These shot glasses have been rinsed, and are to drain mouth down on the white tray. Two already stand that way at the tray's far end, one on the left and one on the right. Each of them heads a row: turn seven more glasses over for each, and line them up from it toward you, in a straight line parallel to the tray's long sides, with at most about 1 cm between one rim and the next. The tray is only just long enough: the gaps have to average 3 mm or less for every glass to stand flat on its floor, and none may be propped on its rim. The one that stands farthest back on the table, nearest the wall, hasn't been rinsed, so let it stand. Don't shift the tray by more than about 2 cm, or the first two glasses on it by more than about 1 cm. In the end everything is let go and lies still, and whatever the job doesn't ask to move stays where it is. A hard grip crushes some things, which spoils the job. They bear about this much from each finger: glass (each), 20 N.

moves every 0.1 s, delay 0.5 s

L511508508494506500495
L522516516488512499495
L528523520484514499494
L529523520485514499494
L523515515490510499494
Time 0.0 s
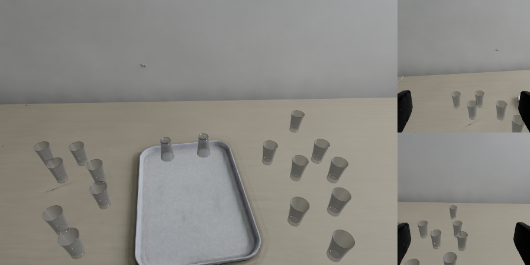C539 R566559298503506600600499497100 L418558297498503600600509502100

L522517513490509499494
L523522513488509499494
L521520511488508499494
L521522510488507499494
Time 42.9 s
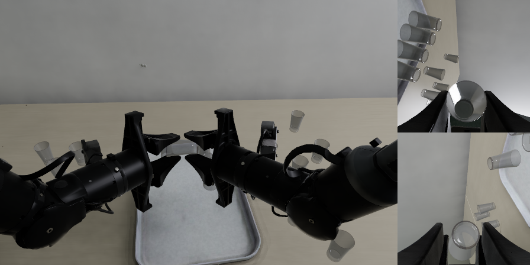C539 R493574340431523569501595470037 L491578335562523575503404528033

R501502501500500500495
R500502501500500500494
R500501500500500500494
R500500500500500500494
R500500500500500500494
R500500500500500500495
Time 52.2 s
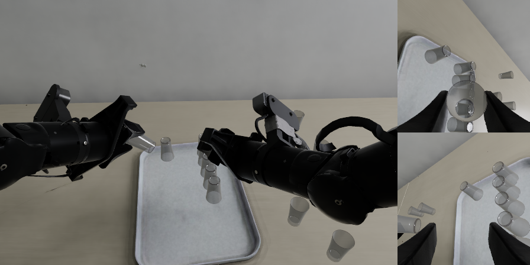C539 R499577336443544570566575507050 L475576338544551574561423517033

R489497500490503521500 L515504496497498480500
R491497499493502515500 L510503497498498485500
R492497499493501513500 L508502497498498487500
R492498499493502513500 L507503497498498488500
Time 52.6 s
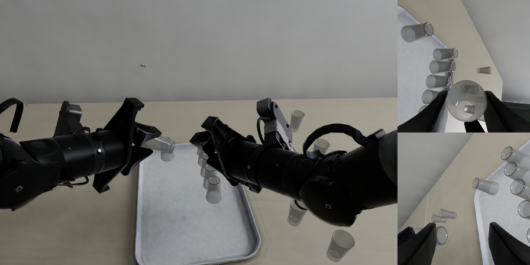C539 R496576338437536569544589493050 L483576337553542574542411520033

R492499498492502514500 L507504497497498487500
R492498498492502515495 L507504498497498487500
R493498499491503515495 L507504498497498487500
R494499499492503514494 L506503498498499488500
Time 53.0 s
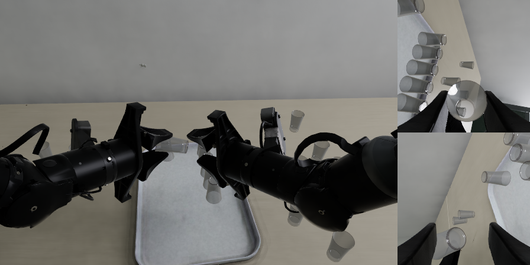C539 R495575339434530569526595483050 L488577336559533574524406523033

R495499499495502509494 L503502497498499493500
R497499499497500504494 L501502497499500496500
R498499499499500501494 L500502498
R498500498 L499503498
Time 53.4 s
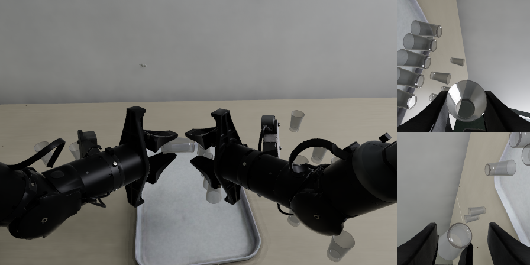C539 R494574340431526568510596474046 L491577336561526575510404526033

R498500498 L499503498
R498500498 L498502498
L499502498
L499502499
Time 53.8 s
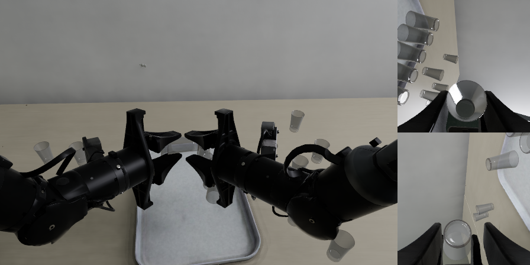C539 R493574340431523569502595469038 L492577336562523575503404527033

hold
hold
hold
R500499501500500500495
